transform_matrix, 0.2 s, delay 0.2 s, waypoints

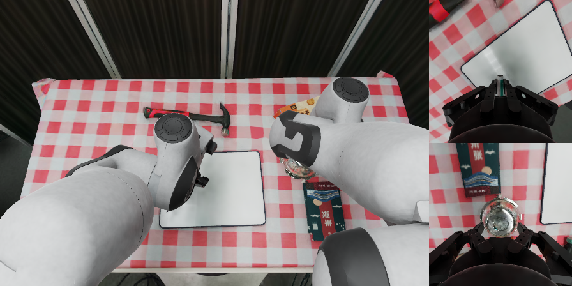R 522 -279 59, 0 0 -100, 6 100 0, 82. L 444 60 60, 0 0 -100, -55 -83 0, 14. Camera 194 -18 897, 39 1 -92, -1 -100 -1
right matrix: -0.998 0.058 0.000 0.522 0.058 0.998 -0.003 -0.279 0.000 -0.003 -1.000 0.059; gripper: 0.082
left matrix: 0.832 -0.555 0.001 0.444 -0.555 -0.832 0.001 0.060 0.000 -0.002 -1.000 0.060; gripper: 0.014

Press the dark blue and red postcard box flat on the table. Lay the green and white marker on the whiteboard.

right matrix: -0.999 0.054 -0.002 0.522 0.054 0.999 0.001 -0.280 0.002 0.001 -1.000 0.061; gripper: 0.085
left matrix: 0.832 -0.556 0.000 0.445 -0.556 -0.831 0.006 0.061 -0.004 -0.005 -1.000 0.035; gripper: 0.000
